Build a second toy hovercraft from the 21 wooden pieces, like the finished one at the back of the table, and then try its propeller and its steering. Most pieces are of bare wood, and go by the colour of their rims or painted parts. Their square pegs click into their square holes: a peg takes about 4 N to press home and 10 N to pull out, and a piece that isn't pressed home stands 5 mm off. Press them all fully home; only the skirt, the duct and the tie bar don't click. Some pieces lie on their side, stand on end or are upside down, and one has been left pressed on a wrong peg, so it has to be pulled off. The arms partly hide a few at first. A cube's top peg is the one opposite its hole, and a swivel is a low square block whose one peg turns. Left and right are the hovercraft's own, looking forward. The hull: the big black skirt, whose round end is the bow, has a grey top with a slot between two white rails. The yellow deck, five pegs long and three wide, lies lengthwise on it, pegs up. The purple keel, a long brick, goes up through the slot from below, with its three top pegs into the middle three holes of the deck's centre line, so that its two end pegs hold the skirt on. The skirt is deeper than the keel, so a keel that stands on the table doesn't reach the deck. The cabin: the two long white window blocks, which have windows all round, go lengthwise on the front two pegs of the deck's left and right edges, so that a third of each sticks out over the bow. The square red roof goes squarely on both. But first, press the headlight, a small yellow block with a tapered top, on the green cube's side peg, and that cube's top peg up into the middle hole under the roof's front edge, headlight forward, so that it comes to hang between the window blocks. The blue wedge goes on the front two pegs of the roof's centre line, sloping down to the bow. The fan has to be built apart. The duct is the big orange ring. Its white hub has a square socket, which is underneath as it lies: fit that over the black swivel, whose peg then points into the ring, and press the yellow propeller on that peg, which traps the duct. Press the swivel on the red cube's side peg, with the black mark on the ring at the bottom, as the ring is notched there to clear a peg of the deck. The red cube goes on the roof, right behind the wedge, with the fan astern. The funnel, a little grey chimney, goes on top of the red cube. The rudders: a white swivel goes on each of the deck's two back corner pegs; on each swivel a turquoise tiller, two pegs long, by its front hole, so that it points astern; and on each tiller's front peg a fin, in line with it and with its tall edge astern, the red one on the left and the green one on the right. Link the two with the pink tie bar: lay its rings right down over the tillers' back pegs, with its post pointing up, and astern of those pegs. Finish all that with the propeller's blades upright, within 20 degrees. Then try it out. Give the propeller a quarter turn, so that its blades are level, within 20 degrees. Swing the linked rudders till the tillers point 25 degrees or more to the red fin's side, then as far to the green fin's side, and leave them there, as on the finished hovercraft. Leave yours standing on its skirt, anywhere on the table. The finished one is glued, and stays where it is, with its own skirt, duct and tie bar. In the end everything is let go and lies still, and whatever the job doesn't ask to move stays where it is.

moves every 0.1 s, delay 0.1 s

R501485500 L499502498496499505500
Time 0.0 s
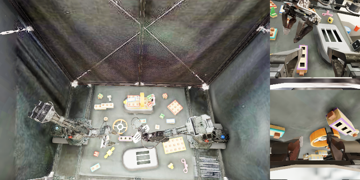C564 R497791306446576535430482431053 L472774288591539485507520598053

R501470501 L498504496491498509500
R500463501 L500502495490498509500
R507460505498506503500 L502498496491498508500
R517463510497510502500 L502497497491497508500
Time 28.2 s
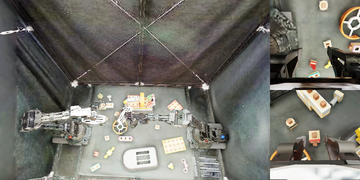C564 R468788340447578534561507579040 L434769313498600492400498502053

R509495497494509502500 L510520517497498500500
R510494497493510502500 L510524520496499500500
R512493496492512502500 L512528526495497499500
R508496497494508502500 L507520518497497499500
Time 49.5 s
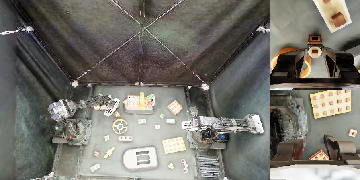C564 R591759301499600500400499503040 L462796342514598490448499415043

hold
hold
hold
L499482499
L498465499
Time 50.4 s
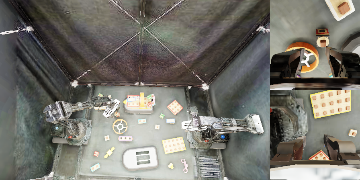C564 R591759301499600500400499503040 L462789333509599490439498421045

L499499462505514503500
L497500464504513503500
L495500466504512503500
L493500470504511502500
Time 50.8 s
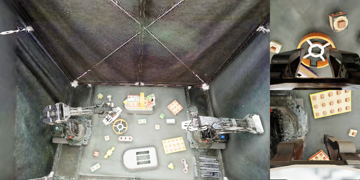C564 R591759301499600500400499503040 L462789320504600494428498431045

L494500474504510501500
L495500478504508501500
L497499488503504500500
L498503493502503500500
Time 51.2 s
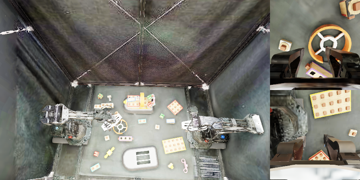C564 R591759301499600500400499503040 L460790312501600497421499439045

L498506496
L499509496501502500500
L499509496
L498509497
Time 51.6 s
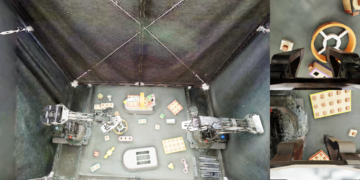C564 R591759301499600500400499503040 L459792310501600499419500441045

L498508497501501501500
L498509497
L499507497501502501500
L499505498
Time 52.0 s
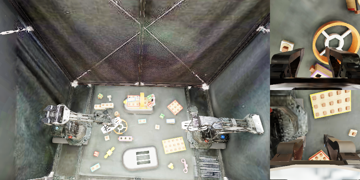C564 R591759301499600500400499503040 L459795309501600499418500442045

L499503500
L499502501
hold
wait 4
L501502500500499500485
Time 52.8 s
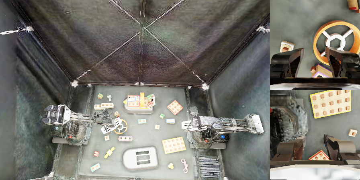C564 R591759301499600500400499503040 L459795309500600500418500443045

L500505500500500500485
L500507500500500500490
L500508500
L500509499
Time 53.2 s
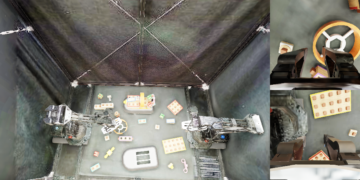C564 R591759301499600500400499503040 L459797309500600500418500443030

L499509500
L499508500
L499508499
L499508500
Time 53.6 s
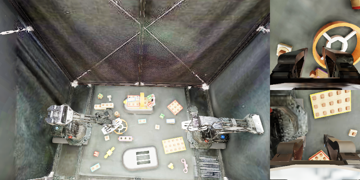C564 R591759301499600500400499503040 L459800309500600500418500443030

L500508500
L499506500
L499503499
hold
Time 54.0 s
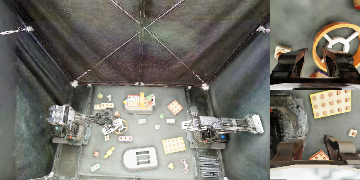C564 R591759301499600500400499503040 L459802309500600500418500443030

hold
hold
L500500500500500500470
L500500500500500500470
L500500500500500500483
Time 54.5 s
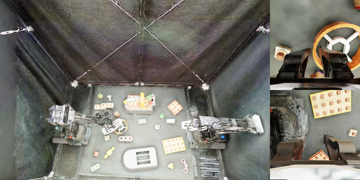C564 R591759301499600500400499503040 L459802309500600500418500443006

L500500500500500500495
L500500500500500500495
L500500500500499500495
hold
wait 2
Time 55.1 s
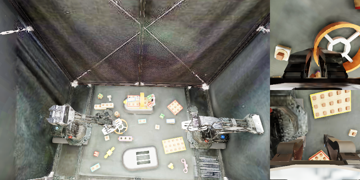C564 R591759301499600500400499503040 L459802309500600500418500442006

hold
L500485501500502500495
L501469502500504500495
L506469505500512499495
L511477508500518497495
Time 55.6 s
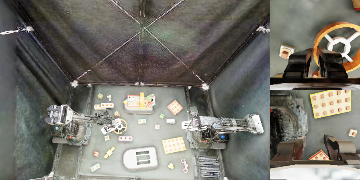C564 R591759301499600500400499503040 L458797309498600500415498448006

L511486511500521497495
L512488514500521497495
L512489514500521498495
L512489514500521498495
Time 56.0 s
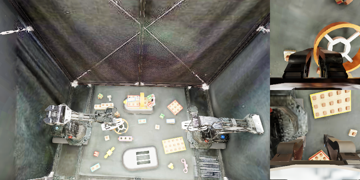C564 R591759301499600500400499503040 L460794312499600499404499474006

L511491514500521498495
L511492515500520498495
L512492515500520498495
L511492515500521498495
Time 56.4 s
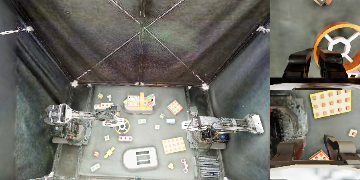C564 R591759301499600500400499503040 L461792315499600499400499501006

L511492515500521498495
L511492516500521498495
L511492516500521498495
L510492517500521498495
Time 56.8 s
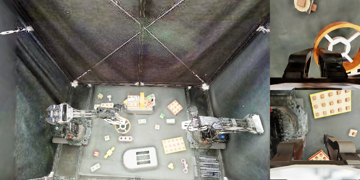C564 R591759301499600500400499503040 L463791320499600499404499529006

L510491516500520498495
L510491517501520498495
L510491517501520498495
L511491517501521497495
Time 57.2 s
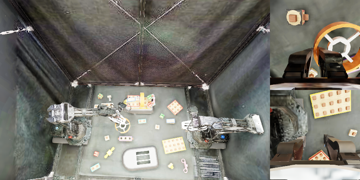C564 R591759301499600500400499503040 L464790324499600499416499554006

L510491518500521497495
L510491518501521498495
L509491518501521498495
L510491518501521498495
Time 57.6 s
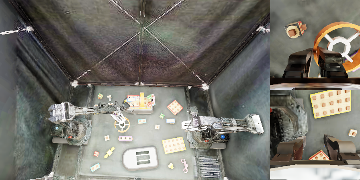C564 R591759301499600500400499503040 L465789328499600499434500575006

L509491519500521498495
L509490519501521497495
L508490519501520497495
L509490519501520497495
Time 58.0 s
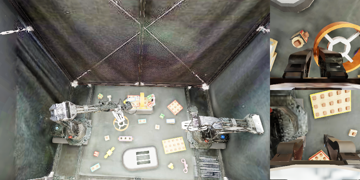C564 R591759301499600500400499503040 L466787333499600499458500591006

L509490519501521497495
L509490519501521497495
L508489520501521497495
L507490520501521498495
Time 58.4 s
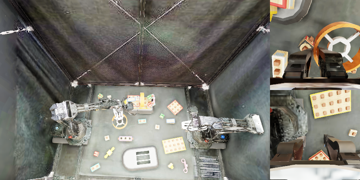C564 R591759301499600500400499503040 L467786338499600500484500599006

L508490520501521498495
L508489520501520497495
L507489519501521497495
L507489520501521497495
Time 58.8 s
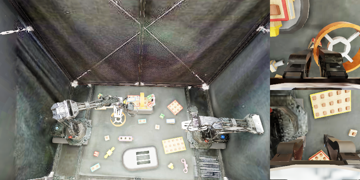C564 R591759301499600500400499503040 L468784343499600500512500599006

L506490520501521498495
L506490520501520498495
L506490520501520498495
L506490520501521497495
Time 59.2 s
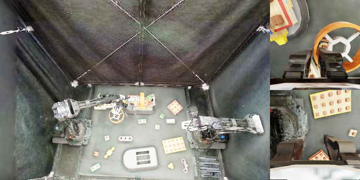C564 R591759301499600500400499503040 L468783348499600500539501592006

L505495516501514497495
L505500512501507497495
L505503509501504497495
L504503508501503497495
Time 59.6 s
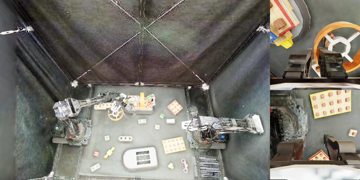C564 R591759301499600500400499503040 L469784351500600500552500585006

L503504507501502498495
L502505506500502499495
L501502505
L500500505
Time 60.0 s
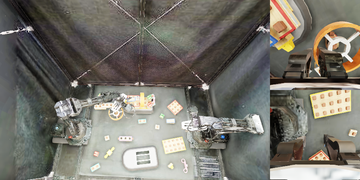C564 R591759301499600500400499503040 L469786352500600500555500584006

L500498506
L500497506
L500497507
L501497506
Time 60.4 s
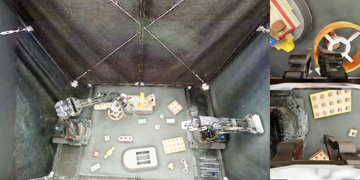C564 R591759301499600500400499503040 L469787352500600500555500584006

L501497505
L502496504
L502496504
L501496504
L502496504
L502496503
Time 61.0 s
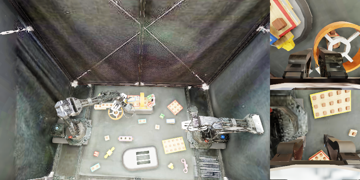C564 R591759301499600500400499503040 L468787353500600500554500584006

L501497501
L502496501
L503497501
L502497501
L501497501
L501498500
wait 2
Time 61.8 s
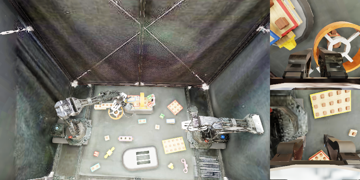C564 R591759301499600500400499503040 L469786354501600500554499584006

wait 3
L501501501
L501503501
L500505501
L499506500
L498508500499500502495
L497510498499500503495
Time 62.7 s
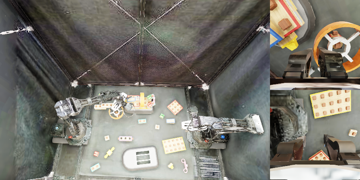C564 R591759301499600500400499503040 L470786354502600501554498584006

L496510498498500503495
L497509498499500503495
L496508499
L496508498
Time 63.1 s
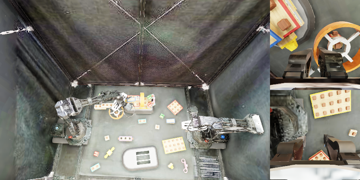C564 R591759301499600500400499503040 L470787354502600501555498584006

L496507498
L497507498
L497506498
L498504498
L498503498
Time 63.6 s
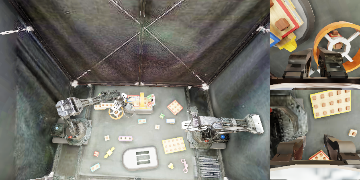C564 R591759301499600500400499503040 L469788354500600501555499584006

L499502499
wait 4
L500502500
L500505500
L500504500
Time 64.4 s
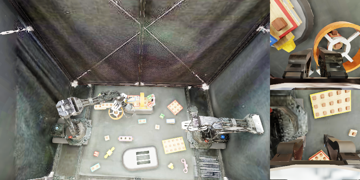C564 R591759301499600500400499503040 L469789354499600500554500584006

L500502500
hold
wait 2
L502500500500500499495
L504499500501500498495
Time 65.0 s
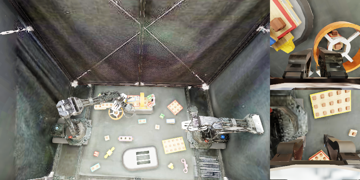C564 R591759301499600500400499503040 L469790354500600500554500584006

L503499500
L503499499
L502499499
L502499499
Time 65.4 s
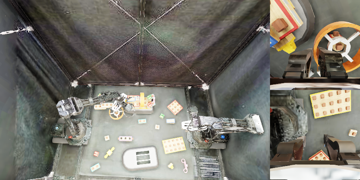C564 R591759301499600500400499503040 L470790354501600501554499584006

hold
L502499499
L502499499
L502499499
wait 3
L500499501
hold
L500500501500500499495
L499500501
L499499502
L498499501
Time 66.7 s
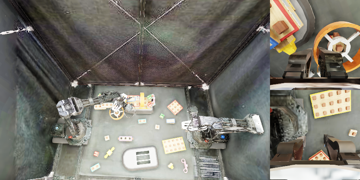C564 R591759301499600500400499503040 L470790354502600501554498584006

hold
hold
hold
L499498501
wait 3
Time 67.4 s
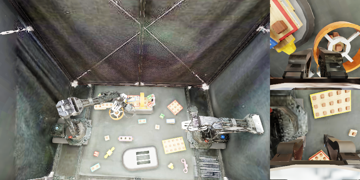C564 R591759301499600500400499503040 L470790354502600501554498584006

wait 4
L500502500
L499504499499500501495
L498506499
L498507499499500502495
L498509499
L498510499499500503495
L498510498499501503495
L499507499
